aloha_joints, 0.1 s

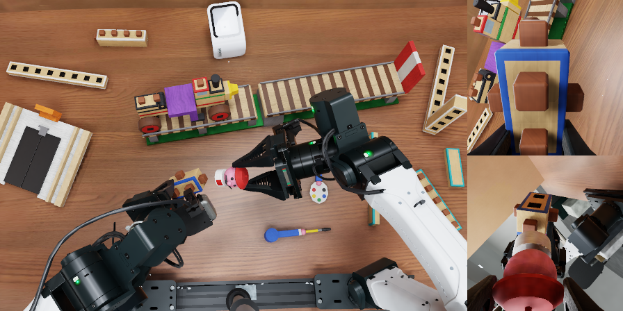R joints 24 73 55 -37 -67 81, 196 6 271, -13 94 -31, -64 -32 -70, 42. L joints -52 35 40 -51 -28 28, 182 132 222, 74 -24 -63, -66 -42 -62, 31. Camera 22 33 910, 31 -2 -95, -3 -100 1
[-0.913, 0.612, 0.697, -0.890, -0.482, 0.489, 0.30, 0.413, 1.268, 0.962, -0.645, -1.174, 1.417, 0.41]

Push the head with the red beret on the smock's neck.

[-0.949, 0.576, 0.692, -0.884, -0.519, 0.529, 0.00, 0.451, 1.232, 0.936, -0.587, -1.163, 1.505, 0.00]
